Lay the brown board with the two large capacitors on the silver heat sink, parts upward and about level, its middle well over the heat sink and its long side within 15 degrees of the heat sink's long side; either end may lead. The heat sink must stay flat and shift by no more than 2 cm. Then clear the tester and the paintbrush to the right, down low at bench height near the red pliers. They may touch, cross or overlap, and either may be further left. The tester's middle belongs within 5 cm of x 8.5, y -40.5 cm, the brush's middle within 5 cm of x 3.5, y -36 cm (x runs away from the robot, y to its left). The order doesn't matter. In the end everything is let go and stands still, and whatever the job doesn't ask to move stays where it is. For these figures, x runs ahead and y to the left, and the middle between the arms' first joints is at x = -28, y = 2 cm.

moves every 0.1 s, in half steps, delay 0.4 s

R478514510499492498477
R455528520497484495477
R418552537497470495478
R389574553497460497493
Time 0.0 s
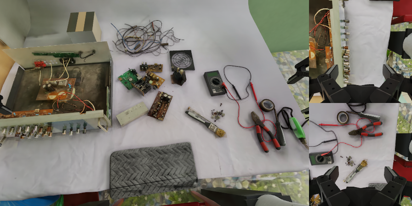C564 R603602305498600501506501400085e613520185 L399608285499600495511495401085e412519170

R365594563494452498500
R353606569494448500500
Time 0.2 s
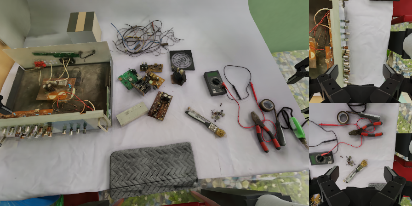C564 R602602305499600502508502400069e613520186 L399608285499600495511495401085e412519170

R348608572491446502500
R345606575491444504500
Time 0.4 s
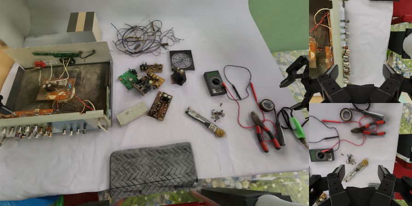C564 R596605308501600503516503401062e613518190 L399608285499600495511495401085e412519170

R344604577491444504500
R343604579493446504500
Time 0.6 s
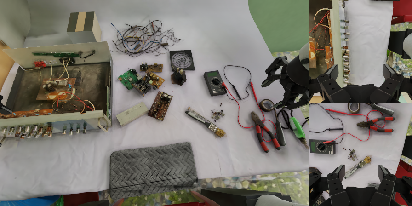C564 R586612312502600504528503404062e613515198 L399608285499600495511495401085e412519170

R343604579493446502500
R343606579493446502500
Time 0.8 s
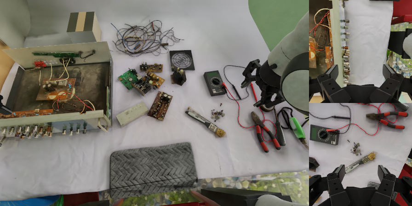C564 R575619317502600503541502409062e611513209 L399608285499600495511495401085e412519170

R345606580494444500500
R349608583496444499500
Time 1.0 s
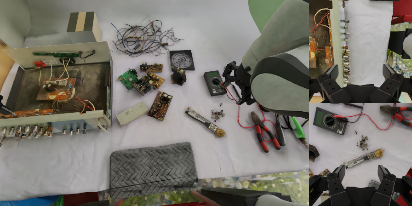C564 R564625322501600503554502416062e607512221 L399608285499600495511495401085e412519170

R356616579496444499500
R361624576498446499500
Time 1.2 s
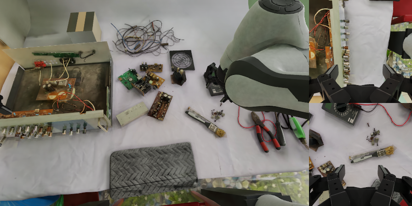C564 R553632326500600502564502423062e602513233 L399608285499600495511495401085e412519170

R385622564498452499500
R406618556498458499500
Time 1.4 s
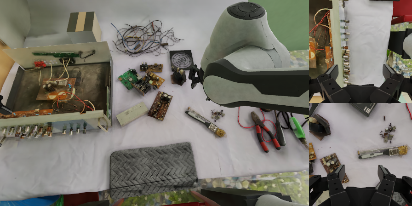C564 R542639331500600501574501432062e597516244 L399608285499600495511495401085e412519170

R436596542499468498500
R457574531501476498500
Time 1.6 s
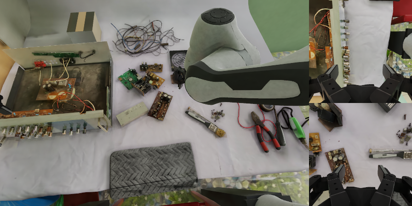C564 R532646335500600501582501443062e592521254 L399608285499600495511495401085e412519170

R475544522501484498500
R485522514502490501500
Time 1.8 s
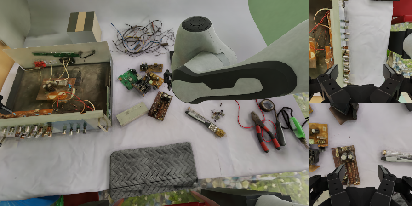C564 R524655339500600500588500452062e587526263 L399608285499600495511495401085e412519170

R493510510502492501500
R495506509502494501500
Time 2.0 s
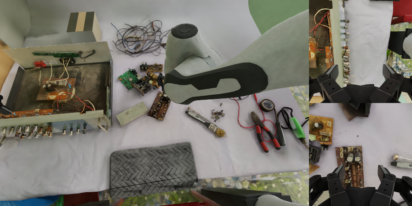C564 R521661341500600499590500457062e584530268 L399608285499600495511495401085e412519170

R496506505
R496506505
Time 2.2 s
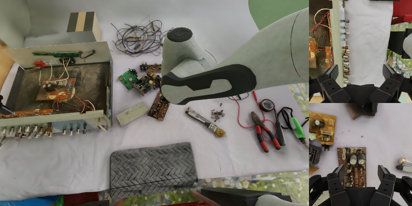C564 R520663342500600499591500459062e583532270 L399608285499600495511495401085e412519170

R497508503
R497508503
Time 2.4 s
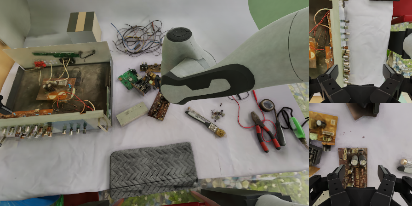C564 R519663342500600499591500459062e583533270 L399608285499600495511495401085e412519170

R497508503
R498506501
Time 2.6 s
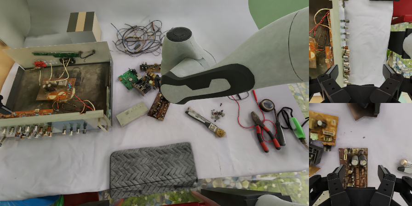C564 R519663342500600500592500460062e583533270 L399608285499600495511495401085e412519170

R498504501
hold
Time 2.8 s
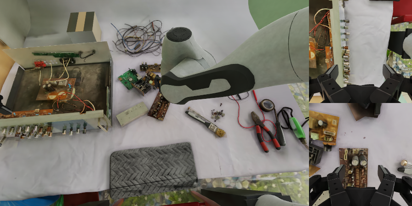C564 R519663343500600500592500461062e583533270 L399608285499600495511495401085e412519170

hold
hold
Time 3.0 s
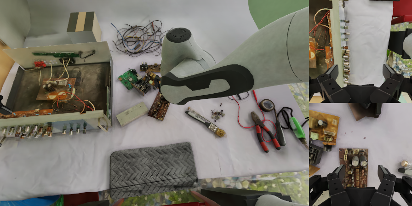C564 R519664343500600500592500461062e583533270 L399608285499600495511495401085e412519170

hold
hold
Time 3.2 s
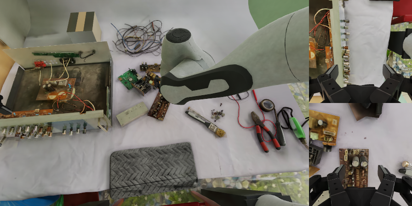C564 R519664343500600500592500461062e583533271 L399608285499600495511495401085e412519170

hold
R502510501
R501524502
R501538504
R500550506
R498548508
R498542508
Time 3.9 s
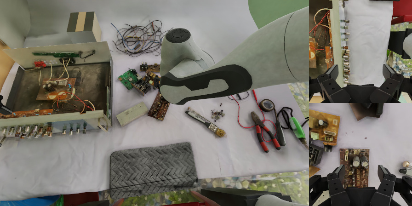C564 R519665343500600500592500461062e583534271 L399608285499600495511495401085e412519170

R496526507
R498512508
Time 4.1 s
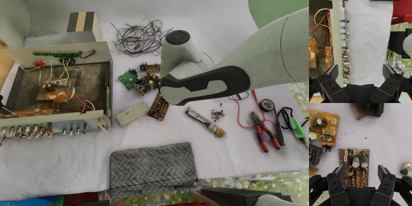C564 R519668343500600500592500462062e582535272 L399608285499600495511495401085e412519170

R498504506
R501498504
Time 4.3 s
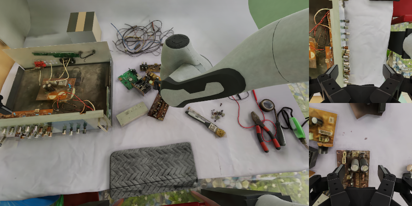C564 R519671343500600500592500462062e581537274 L399608285499600495511495401085e412519170

R501498504501502498460
R501500502501502498460
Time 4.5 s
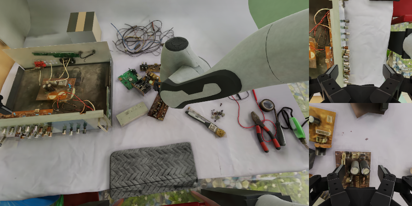C564 R519673343500600499593500462062e581538275 L399608285499600495511495401085e412519170

R501500502501502498460
R502500501501502498460
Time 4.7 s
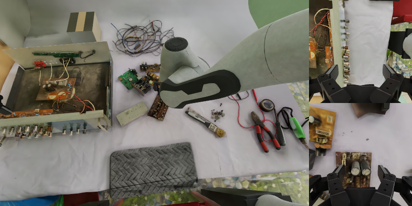C564 R518673343499600499593500462062e581538275 L399608285499600495511495401085e412519170

R501502498501502498466
R501502498501502498465
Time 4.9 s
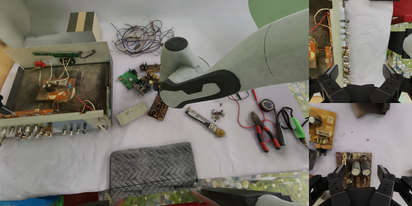C564 R518673344499600500593500462046e581538275 L399608285499600495511495401085e412519170

R501502498498502499465
hold
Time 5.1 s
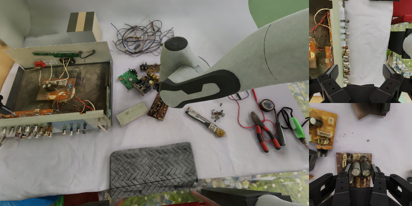C564 R518673344500600500593500462035e580538275 L399608285499600495511495401085e412519170

hold
hold
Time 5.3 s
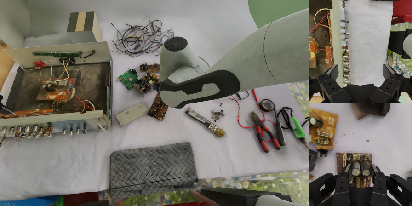C564 R518673344500600500593500462035e580538275 L399608285499600495511495401085e412519170

hold
R499474496498502499490
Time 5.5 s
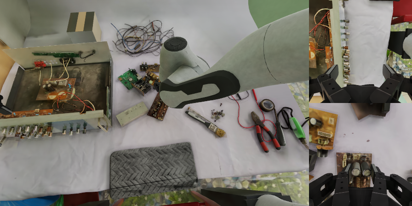C564 R518673344500600500592500462035e580538275 L399608285499600495511495401085e412519170

R497448495498504499490
R480414482500516500490
R461384468501526502490
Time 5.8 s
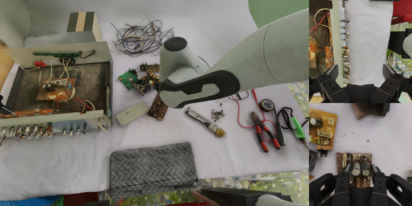C564 R518673344500600500592500462035e580538275 L399608285499600495511495401085e412519170

R433398445501544502490
R412422424501558504490
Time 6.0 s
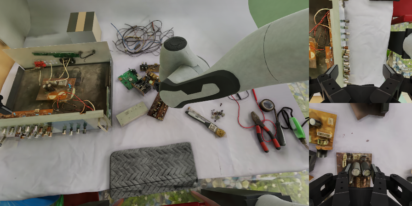C564 R519672344501600500592499461035e580538274 L399608285499600495511495401085e412519170

R396454422499568504490
R394480427499570504490
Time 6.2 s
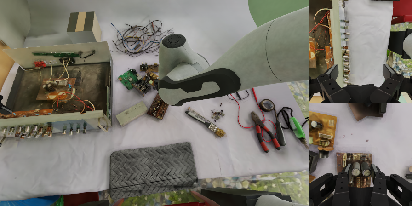C564 R517668344502600500590498456034e580536273 L399608285499600495511495401085e412519170

R408494450499564504490
R417502469499556504490
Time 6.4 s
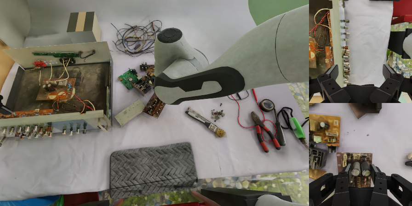C564 R511661340502600501583499444034e579534269 L399608285499600495511495401085e412519170

R440514484497538503490
R458522494497522503490
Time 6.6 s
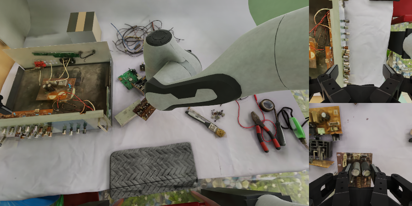C564 R503659334502600501571499429034e576533266 L399608285499600495511495401085e412519170

R475516501496512505490
R484506504496506505490
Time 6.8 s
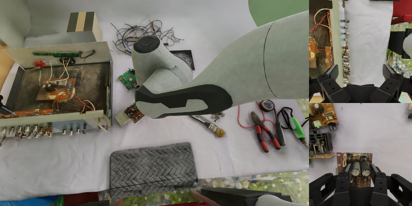C564 R496659330502600501559500419034e573534265 L399608285499600495511495401085e412519170

R489496503498504506490
R489488503498502506490
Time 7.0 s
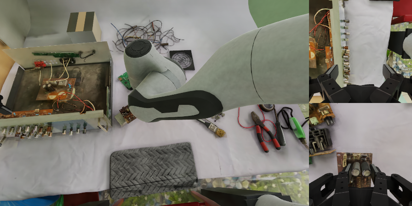C564 R493661329502600501553500415034e570536265 L399608285499600495511495401085e412519170

R490486499
R490488499
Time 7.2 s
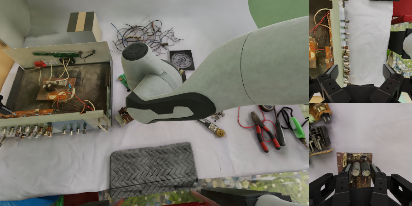C564 R492664329503600501552499414034e569537266 L399608285499600495511495401085e412519170

R492488498
R494490498
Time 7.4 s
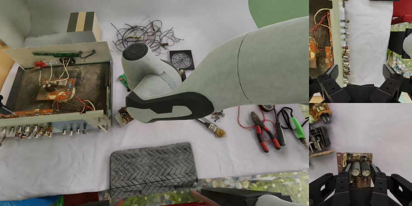C564 R492664329503600501551499414034e569538266 L399608285499600495511495401085e412519170

R499494498
R502494499
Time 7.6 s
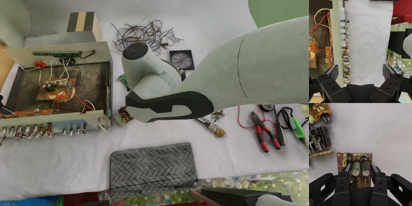C564 R492663329502600500550499413034e569538266 L399608285499600495511495401085e412519170

R504496499
R504496499
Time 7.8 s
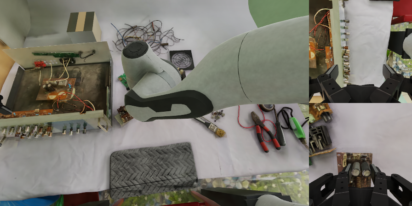C564 R491663329501600500549499413034e569538266 L399608285499600495511495401085e412519170

R504496499
R502496499
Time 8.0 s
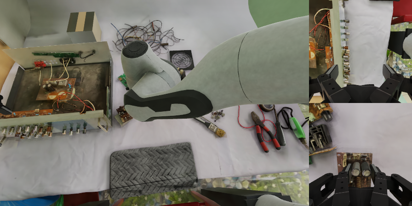C564 R491663329500600499550499413034e569538266 L399608285499600495511495401085e412519170

R503498497
R503500497
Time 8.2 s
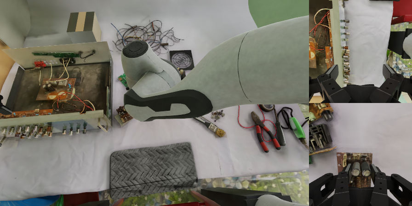C564 R491663329500600499551499414034e569538266 L399608285499600495511495401085e412519170

R504502495
R504502495
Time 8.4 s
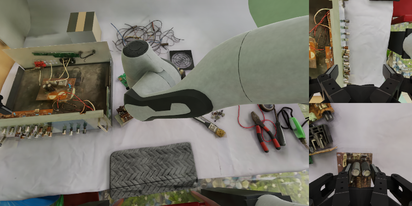C564 R491662330500600500551500414034e569537266 L399608285499600495511495401085e412519170

R503502497
hold
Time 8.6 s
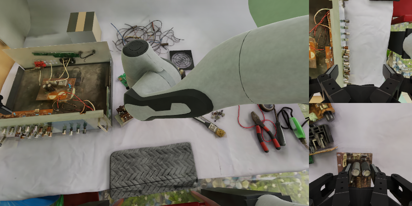C564 R491662330500600500551500414034e569537266 L399608285499600495511495401085e412519170

hold
hold
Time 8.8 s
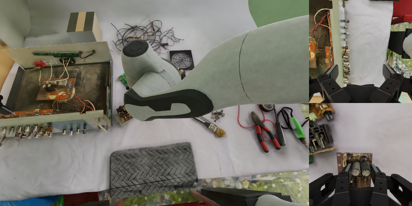C564 R491662329500600500551500414034e569537266 L399608285499600495511495401085e412519170

hold
hold
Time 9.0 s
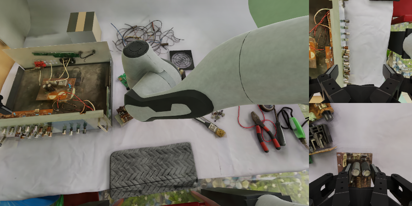C564 R491662329500600500551500414034e569537266 L399608285499600495511495401085e412519170

hold
R499508502
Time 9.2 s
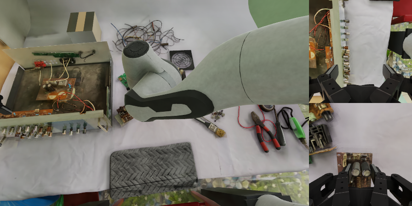C564 R491662329500600500551500414034e569537265 L399608285499600495511495401085e412519170

R496514505500498500490
R496520505
R494524507
R494524507
R494522507
R492520506
R492518506
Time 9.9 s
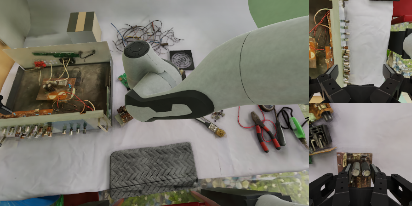C564 R491663329500600500551500414034e569537265 L399608285499600495511495401085e412519170

R492516506500498500528
R491516508500498500528
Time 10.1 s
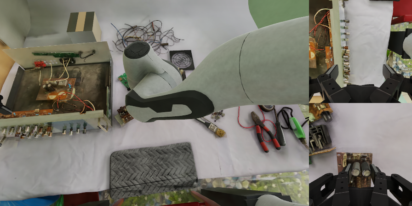C564 R492663329500600500551500414034e569537266 L399608285499600495511495401085e412519170

R493494508500498500528
R493472508500498500520
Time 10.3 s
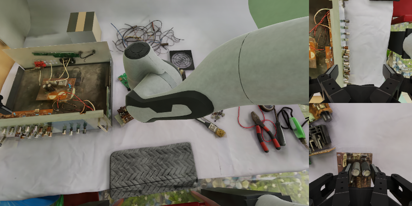C564 R492663329500600500551500414034e569537266 L399608285499600495511495401085e412519170

R518450503500512500509
R545436496501526498500
